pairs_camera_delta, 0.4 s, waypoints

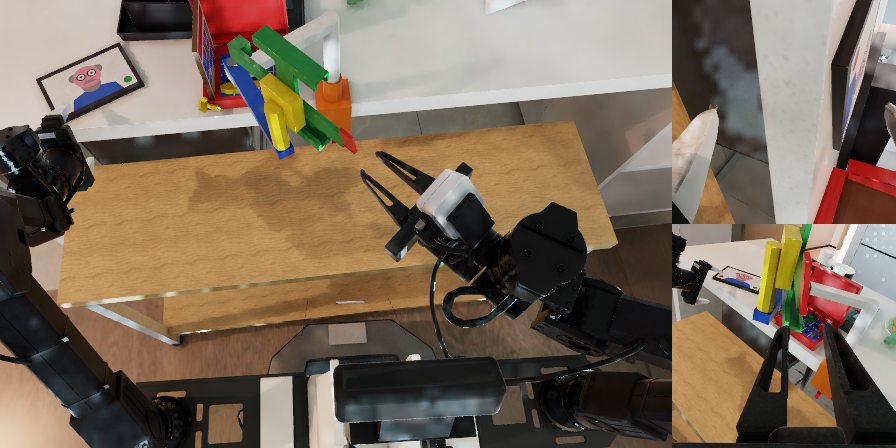R 43 -56 494, -73 -64 26, 67 -74 5, 23. L -458 -156 835, -11 -64 76, -4 -76 -65, 100. Camera 705, 0 -38 -93

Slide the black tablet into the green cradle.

R: position x=+0 y=+0 z=+0 grip=+1 | L: position x=-6 y=-32 z=+21 rotation rx=-0.6 ry=+0.9 rz=+0.0 grip=+1
